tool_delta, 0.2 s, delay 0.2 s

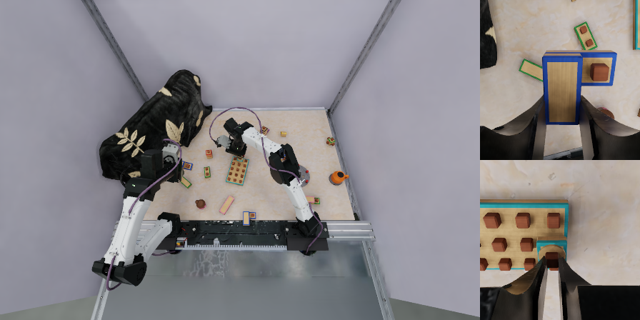R -22 921 525, -25 97 6, 23 0 97, 12. L -285 764 365, 19 69 70, 97 0 -26, 31. Camera 979, -2 88 48, 100 2 0

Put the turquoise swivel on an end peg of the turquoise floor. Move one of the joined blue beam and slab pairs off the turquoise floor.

R475505532501490501488 L500500500500500500469
